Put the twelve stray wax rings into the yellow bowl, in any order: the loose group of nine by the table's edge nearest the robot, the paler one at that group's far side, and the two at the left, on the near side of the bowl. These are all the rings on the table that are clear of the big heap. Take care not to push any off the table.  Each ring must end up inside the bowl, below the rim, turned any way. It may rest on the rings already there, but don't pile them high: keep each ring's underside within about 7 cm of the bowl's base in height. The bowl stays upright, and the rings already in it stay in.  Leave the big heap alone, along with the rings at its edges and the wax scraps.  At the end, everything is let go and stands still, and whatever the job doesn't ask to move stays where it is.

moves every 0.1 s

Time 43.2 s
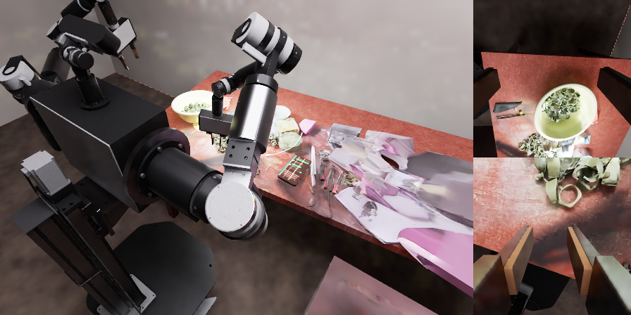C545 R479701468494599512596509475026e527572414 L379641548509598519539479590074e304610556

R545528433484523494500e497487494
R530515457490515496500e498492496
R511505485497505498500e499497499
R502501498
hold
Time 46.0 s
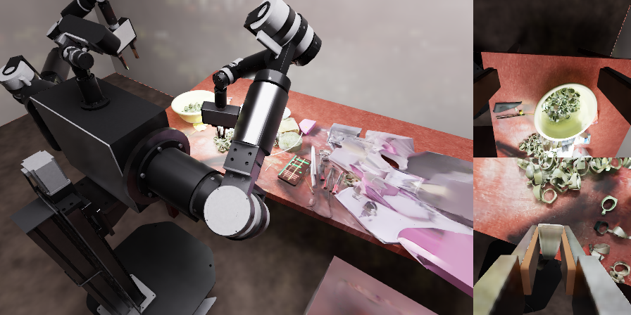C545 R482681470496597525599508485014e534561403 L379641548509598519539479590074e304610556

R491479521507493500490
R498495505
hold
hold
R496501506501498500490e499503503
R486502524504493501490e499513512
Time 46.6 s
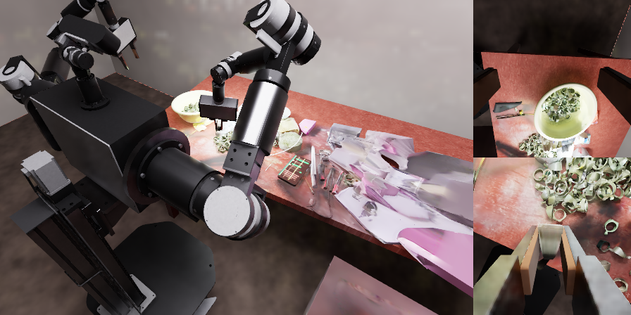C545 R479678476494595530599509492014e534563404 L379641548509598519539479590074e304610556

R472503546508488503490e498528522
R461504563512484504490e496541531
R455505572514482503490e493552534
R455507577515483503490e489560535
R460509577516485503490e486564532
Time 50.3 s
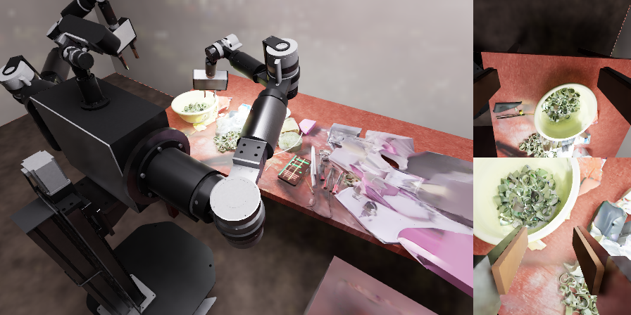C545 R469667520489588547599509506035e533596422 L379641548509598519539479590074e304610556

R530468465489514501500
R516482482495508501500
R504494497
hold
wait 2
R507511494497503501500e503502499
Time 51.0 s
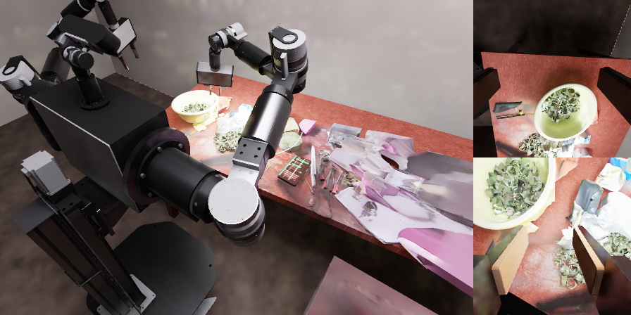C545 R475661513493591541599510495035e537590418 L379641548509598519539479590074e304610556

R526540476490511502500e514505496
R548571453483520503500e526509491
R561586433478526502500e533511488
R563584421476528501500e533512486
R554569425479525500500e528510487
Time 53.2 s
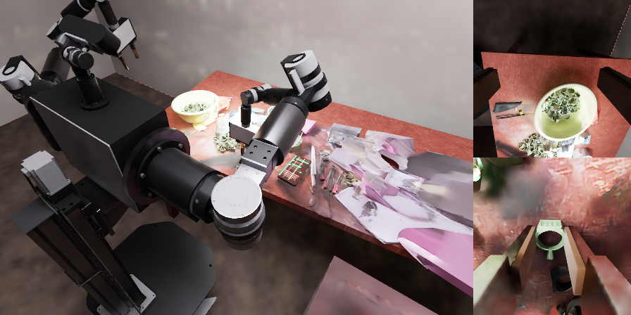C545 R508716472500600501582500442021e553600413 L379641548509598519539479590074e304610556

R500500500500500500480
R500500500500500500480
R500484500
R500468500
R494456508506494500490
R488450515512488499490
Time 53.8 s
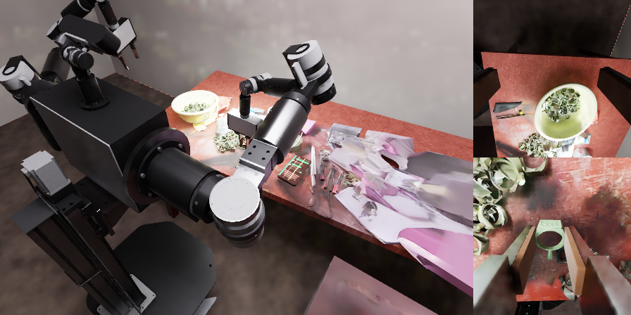C545 R506701474500600506585503448021e553592411 L379641548509598519539479590074e304610556

R483452520513487498490
R478454525513487498490
R474458528513486499490
R472461530513486499490
R470465532513487499490
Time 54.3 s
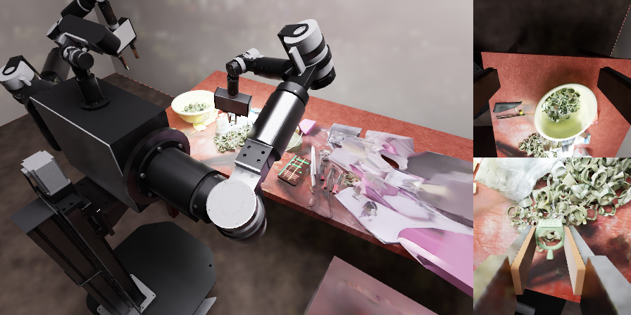C545 R492678489498595531596511473021e548579408 L379641548509598519539479590074e304610556

R469468532513487499490
R469468532513487498490
R468467533513487498490
R482482518507493499490
R496497503
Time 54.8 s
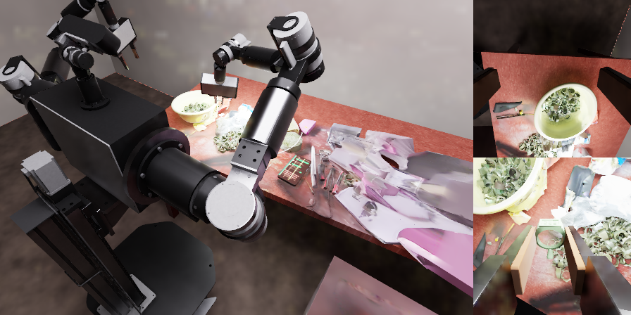C545 R479665503492588548599512494021e541577410 L379641548509598519539479590074e304610556

hold
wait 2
R493506513503496500490e499510507
R472522544510488501490e490536524
R447540570517481500490e477566540
R429552576521477499490e464585543
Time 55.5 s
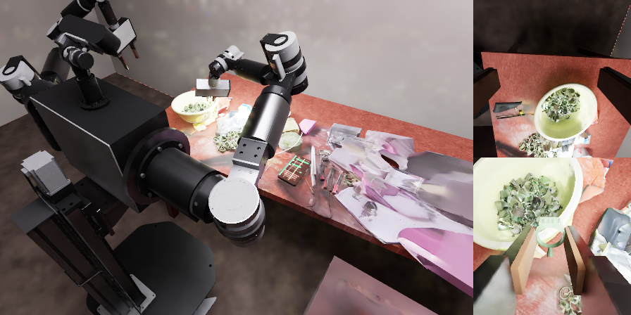C545 R463676526481576562598510518021e535594420 L379641548509598519539479590074e304610556

R425553564521478498490e458586534
R432547544519482498490e458575522
R456530520511489499490e473546510
R482513506503496499490e488519503
R497503500
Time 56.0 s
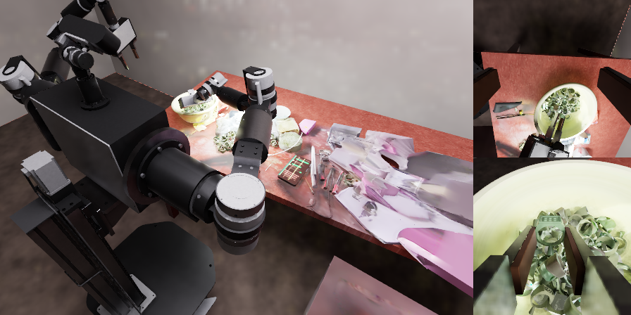C545 R440692542468562572591500541021e520622429 L379641548509598519539479590074e304610556

hold
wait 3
R499504502
R499508504
R498509504
R498509504e498519500
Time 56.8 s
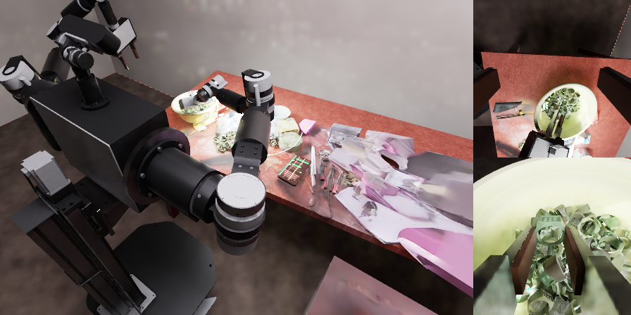C545 R439695544468562572591500541021e519624430 L379641548509598519539479590074e304610556

R498509504e499521499
R498508503
R499504501500500500514
R499501500501500500512
R500500500500500500505
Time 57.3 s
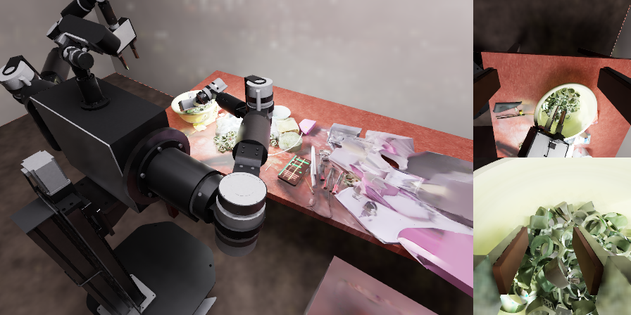C545 R439697545468561572591500541034e518630429 L379641548509598519539479590074e304610556

hold
hold
hold
R503484493
R506468486
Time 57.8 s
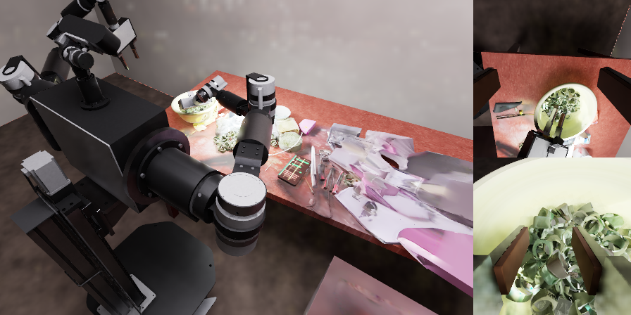C545 R439693542468562571591500541033e520626429 L379641548509598519539479590074e304610556

R514459481495497495500e523473495
R519455477489493491500e518471495
R523457472487492491500
R526461468487493490500
R528465468487493490500
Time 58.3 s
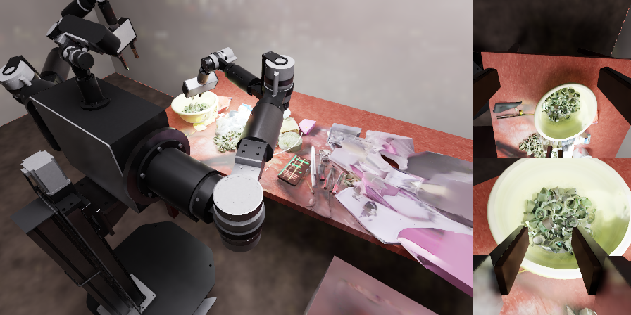C545 R452672526473581552585495553033e529609426 L379641548509598519539479590074e304610556

R529467466487492491500
R529467465487492491500
R528469466488492490500
R516481481494496495500
R502494498
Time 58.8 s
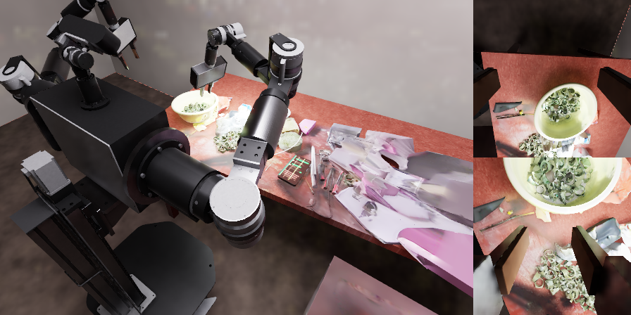C545 R464659512480592533578495563033e532596422 L379641548509598519539479590074e304610556

hold
hold
hold
R509510494498499498500e505501498
R532538475495496493500e522503492
R557569448491493488500e543506483
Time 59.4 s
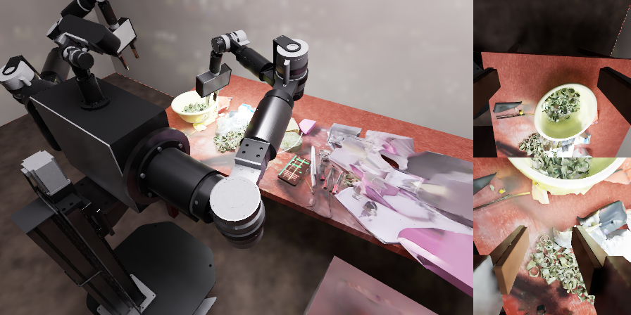C545 R473671503486595527574492566033e539597420 L379641548509598519539479590074e304610556

R575588421486491486500e553508476
R577590402482491488500e553508471
R566575402482493491500e545507473
R541546431487496495500e528505482
R515517473495499499500e510502493
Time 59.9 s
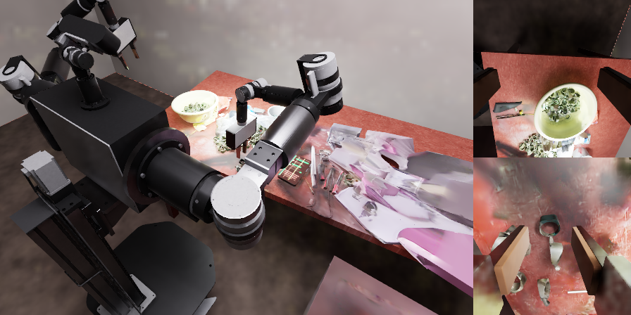C545 R504706462500600500565500576033e560600408 L379641548509598519539479590074e304610556

R503502497
R500500499
hold
hold
hold
R500505501500495500500
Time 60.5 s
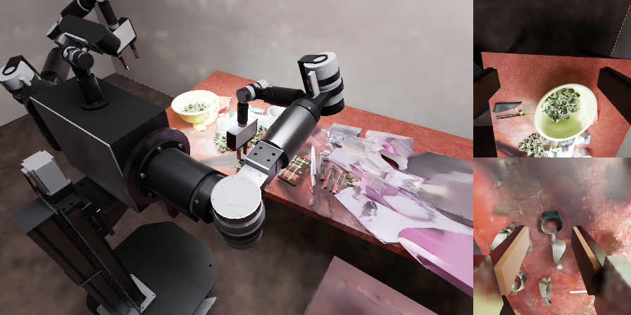C545 R504707462500600500563500577033e561601408 L379641548509598519539479590074e304610556

R500510501500489499500
R500512500500493500500
R500512499
R500512499
R500513500
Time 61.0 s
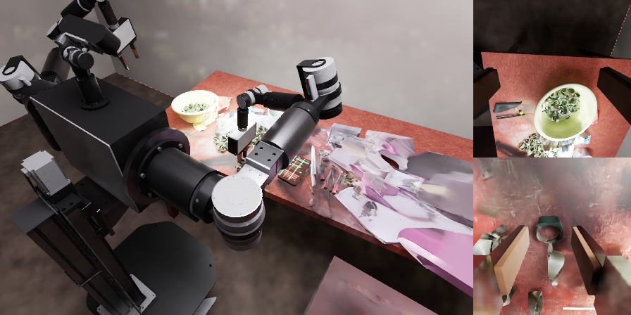C545 R504713462500600500557500582033e560604409 L379641548509598519539479590074e304610556

R500510500
R500506499
R500503499500500500467
R499501500500500500467
R499500500500500500480
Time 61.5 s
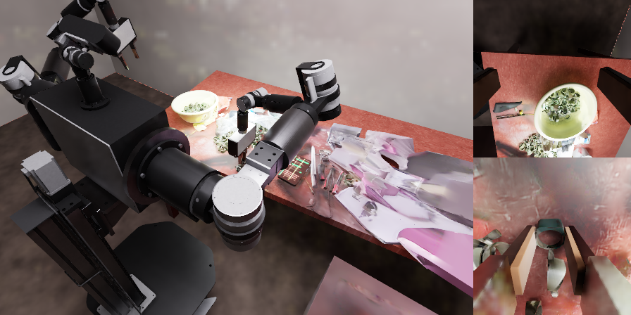C545 R504715462500600500557500582021e560605410 L379641548509598519539479590074e304610556

R500500500500500500480
R500500500500500500480
R496498502
R492495504
R494480503
R499467501
R496456509506505504490
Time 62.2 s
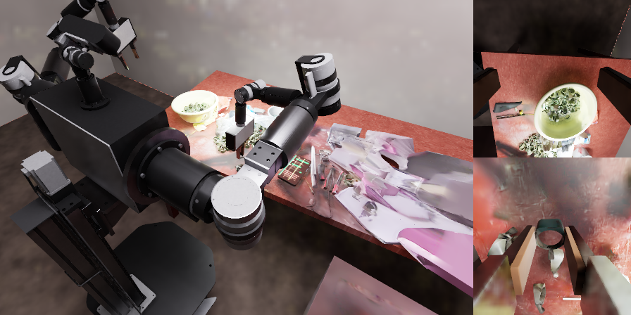C545 R501705464498600502559499581021e560600409 L379641548509598519539479590074e304610556

R491449517511509509490
R487451524512509510490
R484456529512509510490
R482458533513510510490
R481462535513510510490
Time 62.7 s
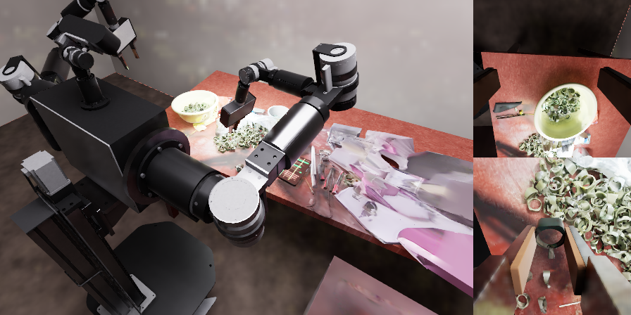C545 R493680479482595527573495568021e564591401 L379641548509598519539479590074e304610556

R479465537512509510490
R478467540512509510490
R488482521507505505490
R498497503
hold
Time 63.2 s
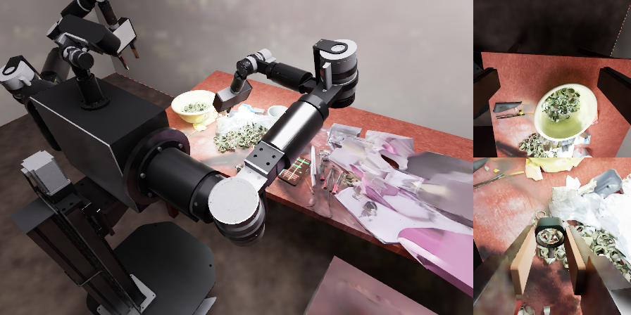C545 R486670491476588541580494560021e563590402 L379641548509598519539479590074e304610556

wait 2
R497500506e497503504
R489502524503501502490e491513513
R479506546507502504490e484526524
R470510561509503506490e475537531
R464514568510504507490e467545535
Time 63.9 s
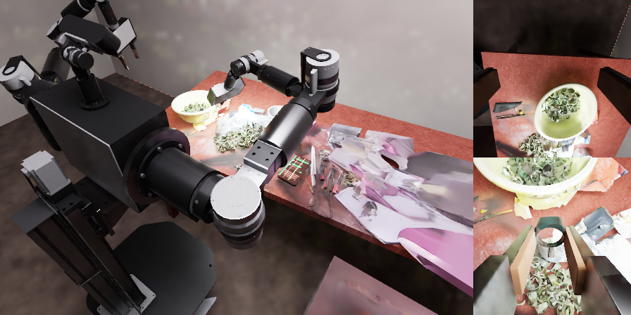C545 R476673513472581552583493556021e554602412 L379641548509598519539479590074e304610556

R460519569509505508490e460550535
R459524564508506508490e455553531
R463528554507507508490e454551525
R466530543505507508490e455545518
R471531533503506506490e457538513
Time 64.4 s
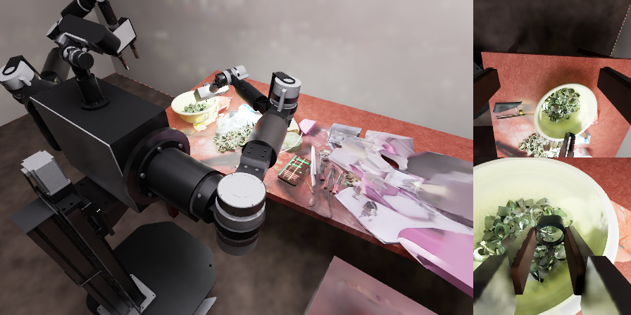C545 R458686544469568567590498544021e532627426 L379641548509598519539479590074e304610556

R477526521501504504490e466528508
R486516510500503502490e479517504
R495506503e493506501
R499502500
R500500500
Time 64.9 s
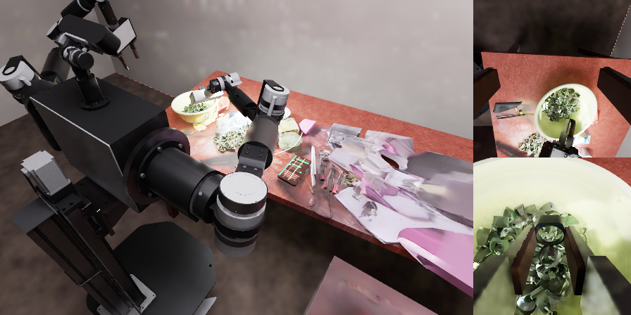C545 R453692548470567568591500541021e523634428 L379641548509598519539479590074e304610556

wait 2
R499504502
R498508503
R498510503
R498510504
R498509503
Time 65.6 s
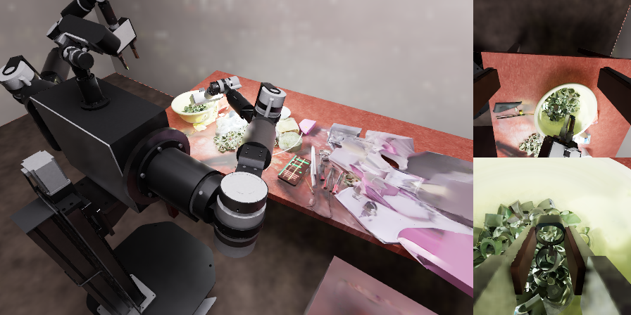C545 R452696550470567568591500541021e521636428 L379641548509598519539479590074e304610556

R498508503
R499504502500499500514
R499501500500499500512e499506499
R500500500500500500505
hold
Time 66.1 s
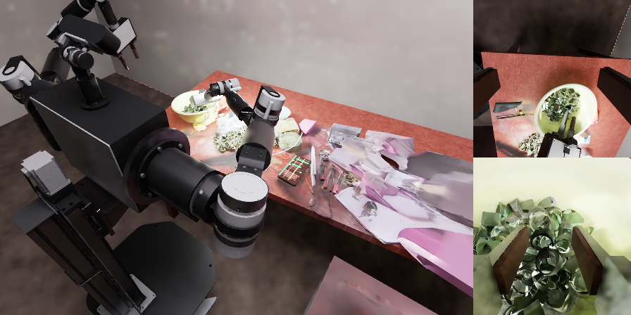C545 R452697551469567568591500542034e520638428 L379641548509598519539479590074e304610556

hold
hold
R503483493
R506467486
R513459481494497495494
